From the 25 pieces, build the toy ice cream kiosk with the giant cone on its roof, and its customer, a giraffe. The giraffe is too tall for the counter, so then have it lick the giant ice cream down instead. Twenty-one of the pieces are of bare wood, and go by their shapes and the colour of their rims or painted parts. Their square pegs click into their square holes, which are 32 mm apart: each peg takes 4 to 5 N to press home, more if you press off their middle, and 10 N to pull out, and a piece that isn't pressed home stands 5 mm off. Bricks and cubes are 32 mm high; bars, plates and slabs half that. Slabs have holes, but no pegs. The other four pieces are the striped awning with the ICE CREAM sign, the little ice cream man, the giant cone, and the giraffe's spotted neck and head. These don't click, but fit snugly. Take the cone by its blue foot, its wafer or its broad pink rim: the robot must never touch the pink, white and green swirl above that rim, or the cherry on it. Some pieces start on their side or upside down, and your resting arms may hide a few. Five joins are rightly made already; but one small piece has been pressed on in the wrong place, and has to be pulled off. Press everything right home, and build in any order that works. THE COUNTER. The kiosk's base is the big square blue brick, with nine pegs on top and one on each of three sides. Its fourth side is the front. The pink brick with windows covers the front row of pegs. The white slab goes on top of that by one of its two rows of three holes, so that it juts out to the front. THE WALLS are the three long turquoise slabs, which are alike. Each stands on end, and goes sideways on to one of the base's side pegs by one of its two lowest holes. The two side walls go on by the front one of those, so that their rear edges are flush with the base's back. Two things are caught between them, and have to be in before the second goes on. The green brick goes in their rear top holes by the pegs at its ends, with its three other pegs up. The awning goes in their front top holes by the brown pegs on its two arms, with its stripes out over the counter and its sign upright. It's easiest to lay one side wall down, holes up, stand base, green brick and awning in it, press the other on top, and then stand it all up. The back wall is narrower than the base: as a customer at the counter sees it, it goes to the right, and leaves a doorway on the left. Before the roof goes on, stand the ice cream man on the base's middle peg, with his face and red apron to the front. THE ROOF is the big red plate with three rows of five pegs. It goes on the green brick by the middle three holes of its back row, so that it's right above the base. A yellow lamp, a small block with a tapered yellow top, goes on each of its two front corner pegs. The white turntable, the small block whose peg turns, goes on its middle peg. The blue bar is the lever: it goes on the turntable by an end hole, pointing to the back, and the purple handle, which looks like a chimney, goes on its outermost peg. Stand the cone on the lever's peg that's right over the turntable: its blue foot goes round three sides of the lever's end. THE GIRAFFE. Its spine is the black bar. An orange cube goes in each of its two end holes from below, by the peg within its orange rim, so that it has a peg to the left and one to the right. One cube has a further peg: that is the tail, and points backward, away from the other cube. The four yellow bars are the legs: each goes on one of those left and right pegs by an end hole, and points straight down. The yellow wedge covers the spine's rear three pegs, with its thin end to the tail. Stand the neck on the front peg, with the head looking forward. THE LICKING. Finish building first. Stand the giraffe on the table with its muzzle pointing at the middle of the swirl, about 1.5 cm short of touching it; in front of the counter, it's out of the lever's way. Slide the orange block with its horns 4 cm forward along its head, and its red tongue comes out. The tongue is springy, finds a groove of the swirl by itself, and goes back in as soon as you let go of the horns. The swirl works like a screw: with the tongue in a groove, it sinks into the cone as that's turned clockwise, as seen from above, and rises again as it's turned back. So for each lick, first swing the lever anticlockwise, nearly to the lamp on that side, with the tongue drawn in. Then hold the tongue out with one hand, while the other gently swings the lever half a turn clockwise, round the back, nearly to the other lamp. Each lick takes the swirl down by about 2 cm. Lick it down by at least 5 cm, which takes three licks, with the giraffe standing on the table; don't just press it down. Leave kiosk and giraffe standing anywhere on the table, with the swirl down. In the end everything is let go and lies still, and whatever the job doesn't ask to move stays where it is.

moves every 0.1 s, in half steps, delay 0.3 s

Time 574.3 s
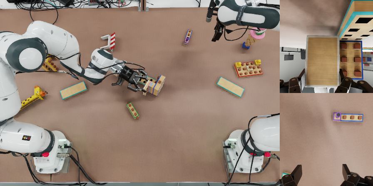C570 R599715418500600500529500596082e629603311 L505740348586524454547500588064e390629334

L500530498
L500530498
L500530498
L500530498
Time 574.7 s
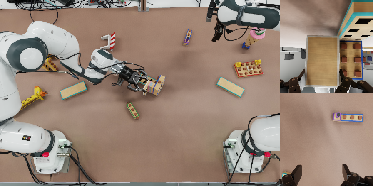C570 R599715418500600500529500596082e629603311 L505740348586524454547500588064e390630335

L500530498
L500530498
L500530498
L500522498
L500512500500500502490
L500504500
L500496500
L500496500500500500518
L500496500500500500518
L500496500500500500518
L500496500500500500513
L500496500
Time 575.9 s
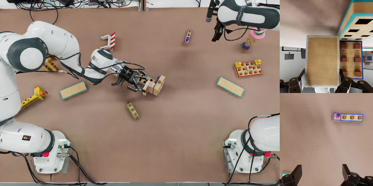C570 R599715418500600500529500596082e629603311 L505740348586524454547500588069e390630335

L498496498
L498496498
L498496498
L498496498
L498496498
L498496498
L496496500
L492494502
L484492506
L476490510
L462484517
L450480521
L442468509502504502500
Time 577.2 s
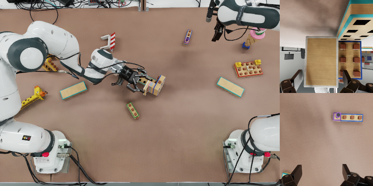C570 R599715418500600500529500596082e629603311 L505740349586524454547500588082e389630335

L438456495504508506500
L436456475510518514474
L435458459516526522474
L433464449520532528475
